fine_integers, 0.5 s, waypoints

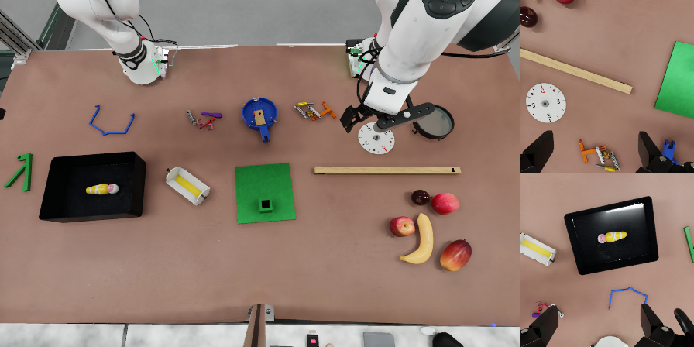R 524 -576 495, -10 1 -99, -10 -100 0, 89. L 470 295 349, -2 6 -100, 31 -95 -6, 90. Camera 819 26 939, -33 -2 -94, 0 100 -2
52410,-57578,49490,-31300,1558,1584,8892,47037,29502,34867,-30444,-4782,163,8960

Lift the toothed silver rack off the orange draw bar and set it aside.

52410,-57578,49490,-31300,1558,1584,8960,30454,20290,23064,-30023,-8779,-13,8960
